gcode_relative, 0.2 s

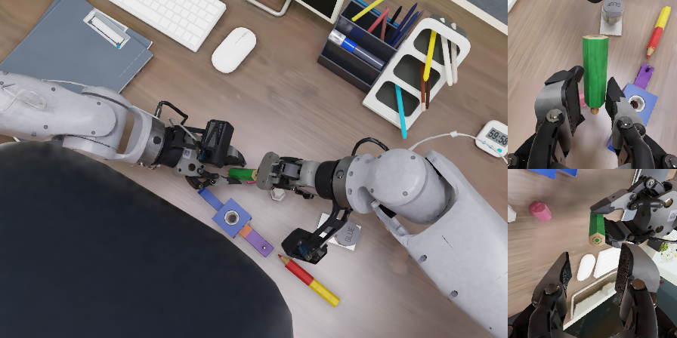R 312 -2 213, -24 67 -71, -20 68 71, 45. L 293 57 159, 27 -82 -50, -95 -32 0, 20. Camera 194 -44 967, 15 9 -98, 54 -84 0

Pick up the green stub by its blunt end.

T1 G91 G1 X-0.6 Y3.9 Z-2.2 A-0.5 B-1.0 C0.4 S46.3
T2 G91 G1 X0.0 Y-0.2 Z0.3 A0.0 B0.0 C0.0 S0.0
